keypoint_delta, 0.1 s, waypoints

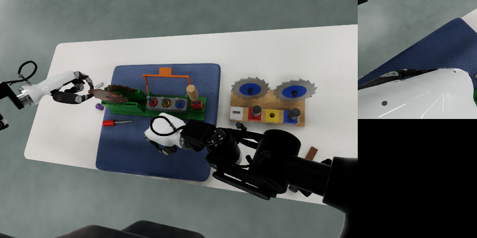R -186 583 71, -50 76 -42, -72 -11 68, 0, tips -37 136 215, -32 151 203, -40 120 159, -60 125 150, -80 130 142. L -375 531 237, 80 58 -16, 18 2 98, 3, tips 36 135 218, 33 155 206, 41 123 159, 61 128 151, 82 135 145. Camera 745, -20 95 25, 98 20 0

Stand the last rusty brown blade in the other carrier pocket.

R500500499499500501499500501t500500500i500501500 L501505499500499495501499504i500500500
